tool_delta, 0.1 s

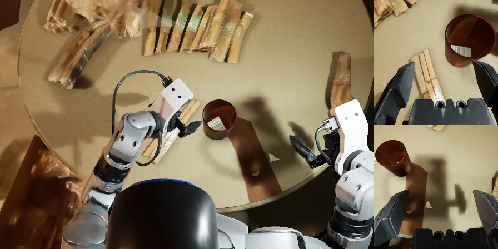R 261 662 240, -34 62 71, 92 4 40, 84. L 7 736 315, 63 61 49, 63 -3 -78, 75. Camera 850, 1 93 36, 100 -1 0

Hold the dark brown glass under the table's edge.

R500500500500500500500 L493496491503502497501
